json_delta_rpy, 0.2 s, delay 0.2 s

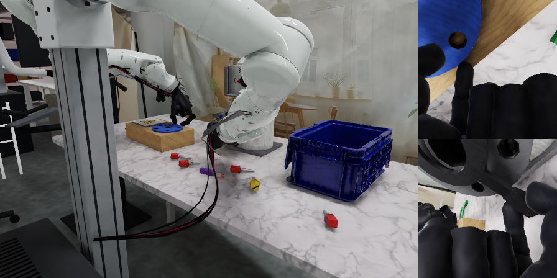R 484 -40 63, 82 3 -56, 4 -100 0, 13, tips -9 -146 193, 0 -158 184, -30 -138 94, -13 -136 83, 2 -128 80. L 501 252 81, -37 3 -93, 92 -8 -37, 22, tips -31 151 184, -20 170 179, -29 139 86, -18 136 76, 1 130 70. Camera -291 -662 371, 70 65 -29, 68 -73 0

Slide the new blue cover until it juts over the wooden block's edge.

{"right": {"position": {"x": -5.7, "y": -35.7, "z": 23.5}, "rotation": {"roll": 5.3, "pitch": 6.7, "yaw": -11.2}, "grip": 0.00}, "left": {"position": {"x": -13.2, "y": 0.9, "z": -0.2}}}
